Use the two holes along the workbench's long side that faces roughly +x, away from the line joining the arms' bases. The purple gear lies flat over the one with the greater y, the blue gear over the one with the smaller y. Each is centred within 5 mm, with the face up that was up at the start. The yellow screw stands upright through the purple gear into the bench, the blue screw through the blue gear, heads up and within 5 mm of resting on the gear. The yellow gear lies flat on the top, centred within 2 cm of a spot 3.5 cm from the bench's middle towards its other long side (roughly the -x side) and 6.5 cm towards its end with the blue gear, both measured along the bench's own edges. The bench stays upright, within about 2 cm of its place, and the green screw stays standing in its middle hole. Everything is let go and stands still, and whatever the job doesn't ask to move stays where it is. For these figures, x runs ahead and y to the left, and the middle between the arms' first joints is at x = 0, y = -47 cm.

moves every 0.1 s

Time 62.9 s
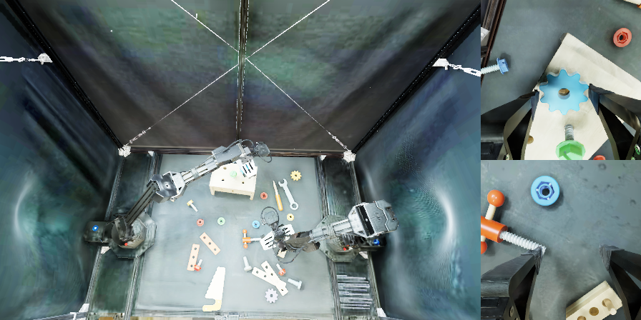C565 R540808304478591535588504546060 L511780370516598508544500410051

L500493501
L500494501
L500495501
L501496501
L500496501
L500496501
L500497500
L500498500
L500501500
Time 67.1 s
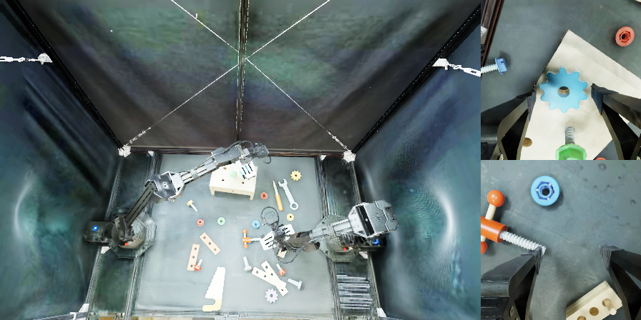C565 R540808304478591535588504546060 L511782370516598508545500410058

L501497502
L502499501
L502499502
L501486504501502499500
L500471506502505499500
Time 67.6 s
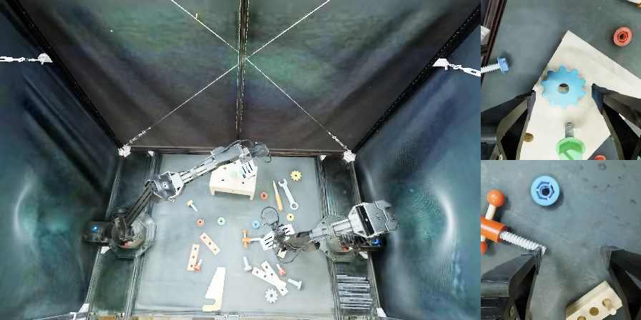C565 R540808304478591535588504546060 L511778370517598509543501410059

L498470512503513498500
L496477517504518498500
L495488522505520498500
L494490524505520498500
L496490523505520498500
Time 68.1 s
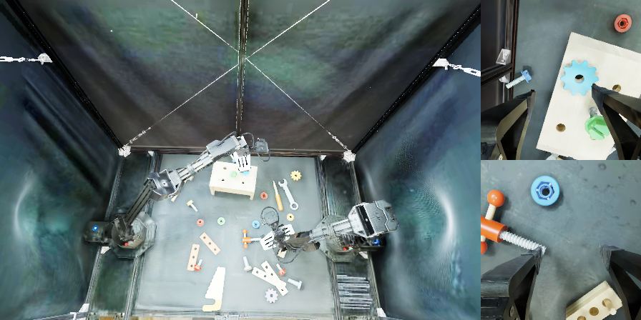C565 R540808304478591535588504546060 L509770376521597510515507401059

L497490520506521498500
L498493518506521499500
L497496517506521499500
L497498517506521500500
L496500515506521500500
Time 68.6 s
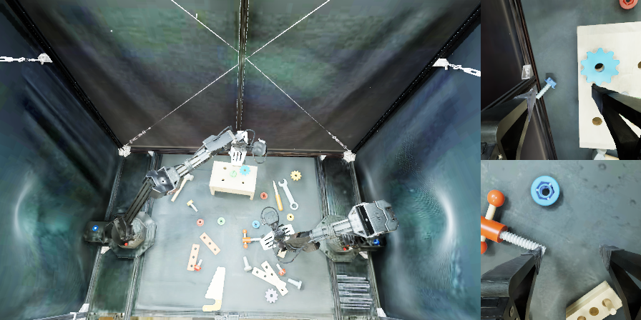C565 R540808304478591535588504546060 L509769383524596511481516403059

L495503514506521501500
L495504513506521501500
L494505512505521502500
L494505512505521502500
L492507512505521502500
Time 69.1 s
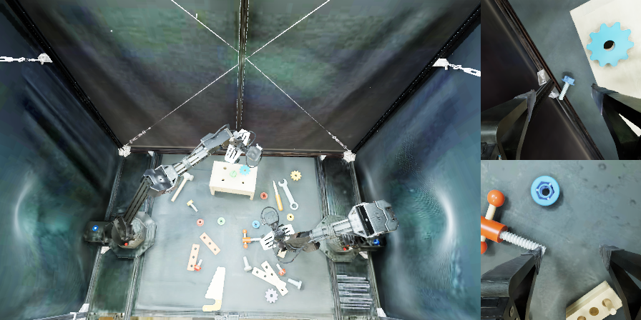C565 R540808304478591535588504546060 L507771387525596512448524418059

L493507511505521502500
L492508511504521503500
L493509510504521503500
L493511510503521503500
L492513511503521504500
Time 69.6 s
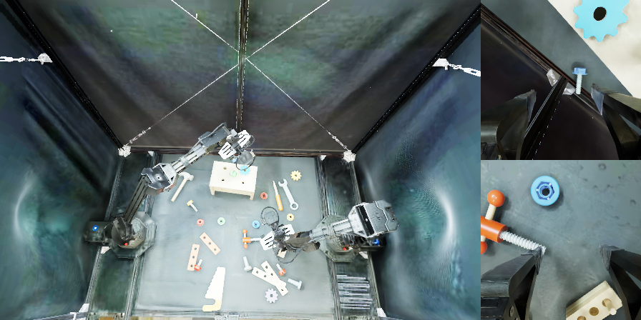C565 R540808304478591535588504546060 L505773391524596512422527443059

L492517510501521505500
L492523509500521506500
L492531509498521507500
L492534509497521506500
L492535507494515505500
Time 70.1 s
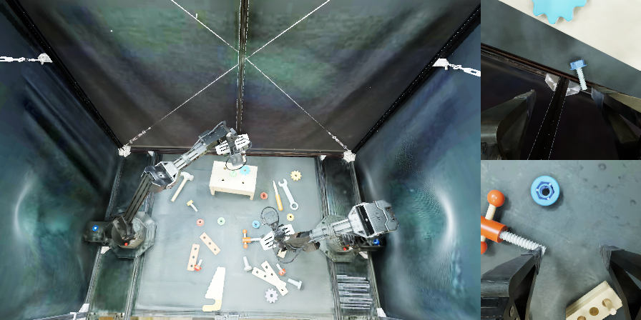C565 R540808304478591535588504546060 L503782394519598506406520473059

L492531506494509503500
L493526504494505502500
L494524503494504501500
L494524501494504502500
L494524500495503502500
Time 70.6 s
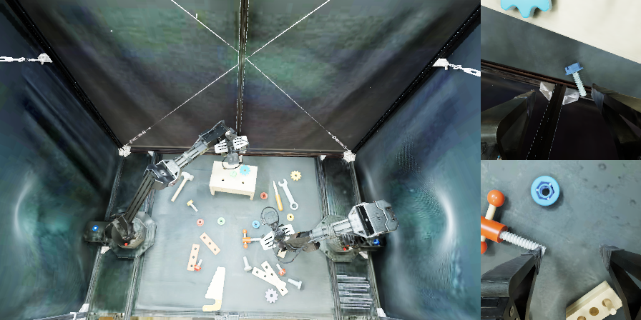C565 R540808304478591535588504546060 L501788396518598499404517480059

L494522501495502503500
L495521500495502502500
L494519500495503502500
L495517502496502501500
L495516502497501501500
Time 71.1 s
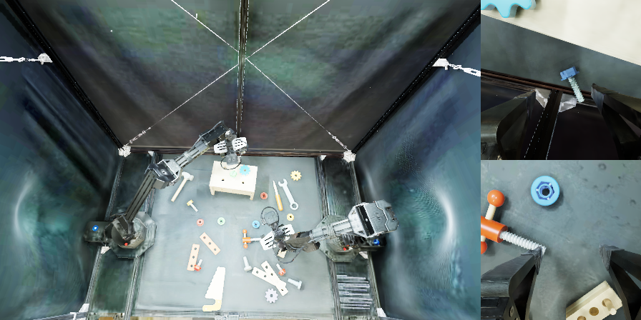C565 R540808304478591535588504546060 L500791396517598496403516483059

L496514500497501502500
L496513500497501502500
L497511500
L498509501
L498508502
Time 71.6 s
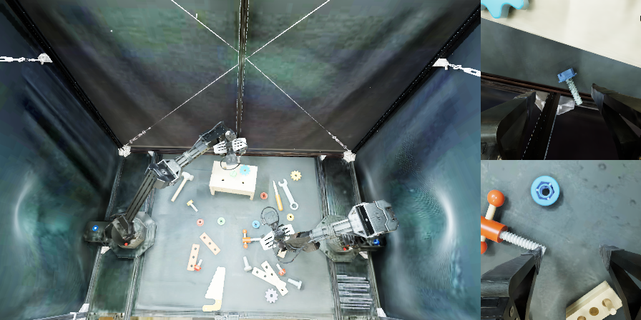C565 R540808304478591535588504546060 L499793395516599495402515483059

L498508502
L499508502
L499507502
L498508502
L498508502
L499507502
L498508502
L498508502
L498508502
L498508502
L498507502
L498508502
L498508502
L498508502
L498507502
L498509502
L498508502
L498508502
L498508502
L499511503498500501489
L499513504498501501489
L499515505498501501493
L499513506
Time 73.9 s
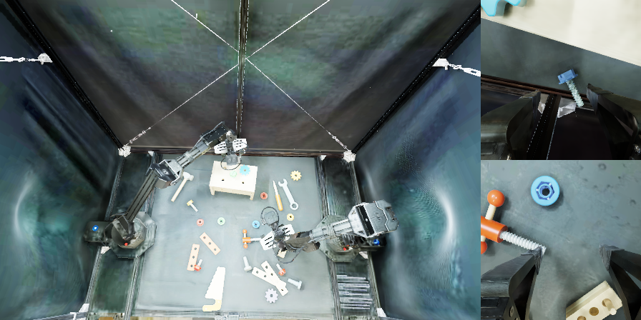C565 R540808304478591535588504546060 L500795396515599494402514484048

L498513505
L498515504
L498516504
L496519503497500501500
L495521502497500502500
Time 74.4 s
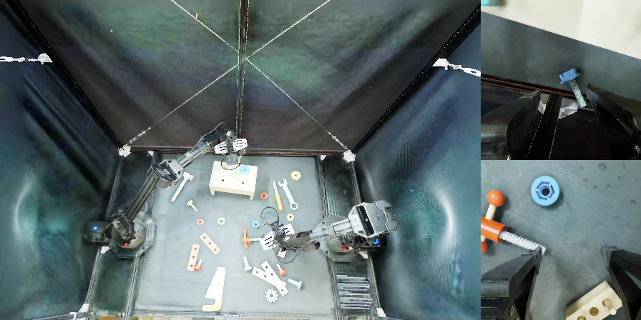C565 R540808304478591535588504546060 L500797397516599495402515484048

L495520502497500502500
L496521501497500502500
L496521500497500501500
L496521500497500501500
L495520501
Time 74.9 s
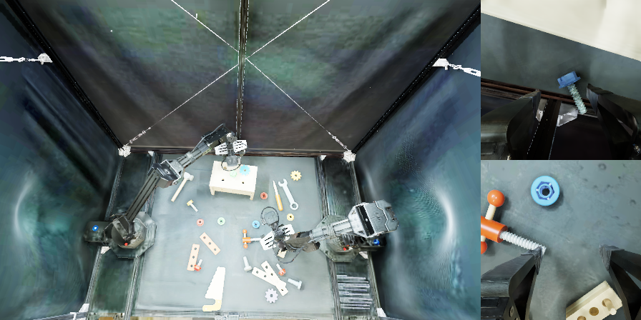C565 R540808304478591535588504546060 L500801397516599494402514484048

L496518501
L496520500
L495520500
L495522500497500502500
L496520500498500502500
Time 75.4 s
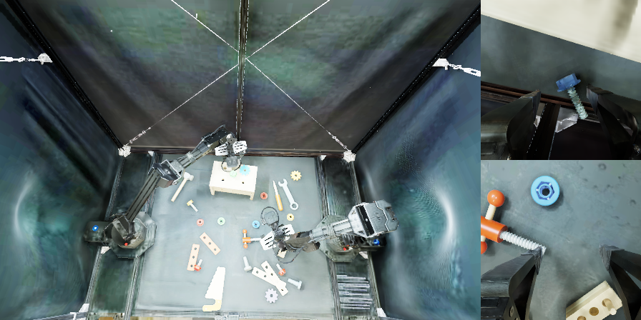C565 R540808304478591535588504546060 L500804398516599494402515484048

L496520499498500502500
L496520499
L496520499497501502500
L496520498497501501500
L496520498497501501500
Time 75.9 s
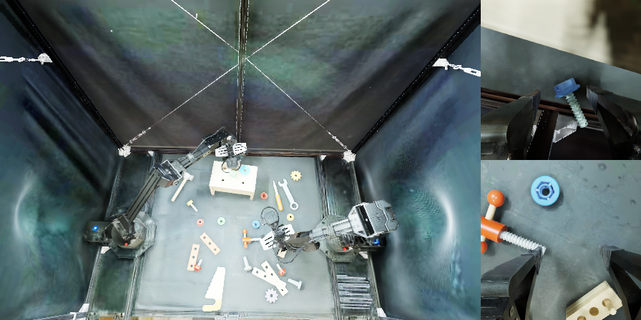C565 R540808304478591535588504546060 L500808398515599494402514484048

L496518499
L495516500
L496515499
L496515500
L496514499
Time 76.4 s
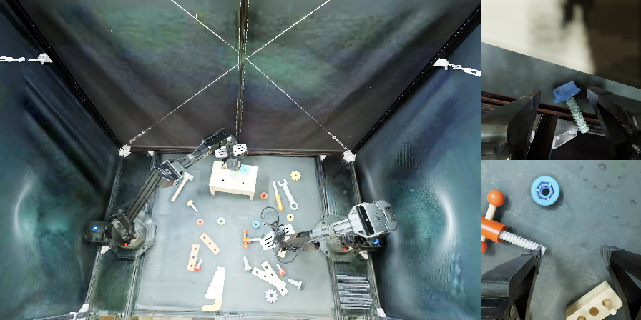C565 R540808304478591535588504546060 L500809398515599494402514485048

L496512500
L496512499
L495512499
L495512499
L496512499
L496511500
L495511500
L496511499
L496511500
L495511500
L496511499
L496511499
L495511500
L495511500
L496511499
L495511500
L496511499
L496511500
L496511499
L495511500
L496511499
L496511499
L496511500
L496511499
L495513499497500502500
L494516498497500502500
L495512499
L496507500499500500500
L496508500
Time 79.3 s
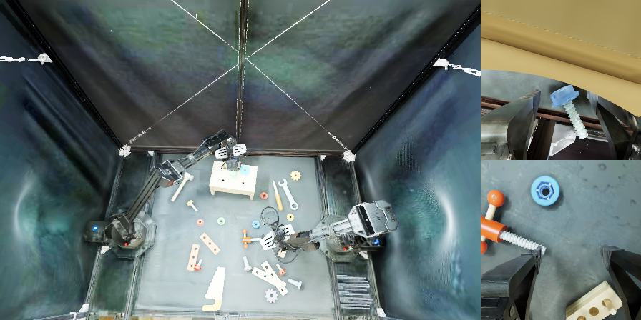C565 R540808304478591535588504546060 L500811397515599493402514485048

L496507500
L500500500500500500500
L500500500
hold
hold
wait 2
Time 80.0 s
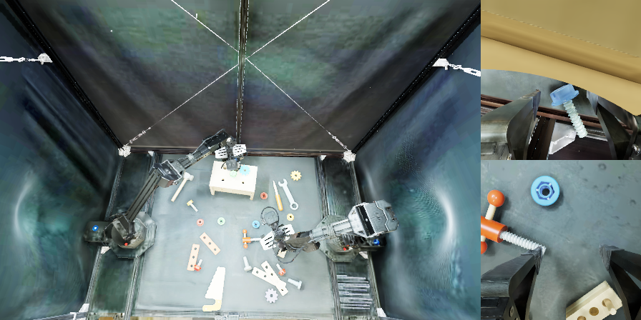C565 R540808304478591535588504546060 L500811398515599494402514484048

hold
hold
L501502499
L500503499
L500502500
L500502500
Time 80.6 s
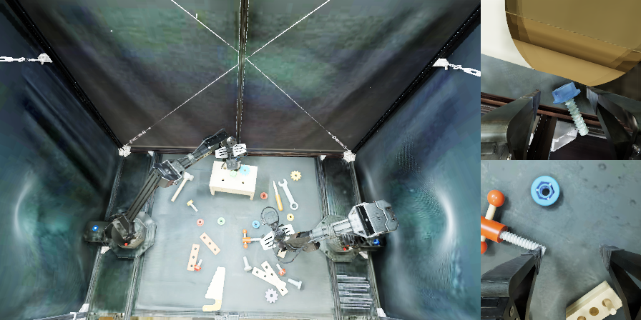C565 R540808304478591535588504546060 L500810398516599494402515485048

L499504499499499501500
L498506498497499502500
L498507498496499502500
L497508498497499502500
L496509499
